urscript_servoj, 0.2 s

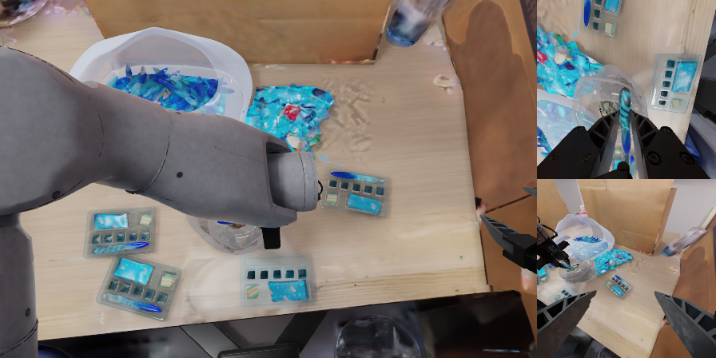R joints 13 57 -8 -129 53 31 50, 251 -394 330, 74 31 -59, 40 -92 2, 82. L joints -30 -98 45 -103 -112 44 4, 334 -44 151, 19 5 -98, -98 0 -19, 14. Camera 94 -31 848, 41 -4 -91, -10 -99 0
servoj([0.2321, 0.9894, -0.1436, -2.2506, 0.9252, 0.5477, 0.8787]) # right
rq_move(1) # right
servoj([-0.5295, -1.7079, 0.7869, -1.7918, -1.9463, 0.7608, 0.0771]) # left
rq_move(211) # left

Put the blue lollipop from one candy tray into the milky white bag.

servoj([-0.5519, -1.6754, 0.8558, -1.7896, -1.8833, 0.7067, 0.0492]) # left
rq_move(224) # left
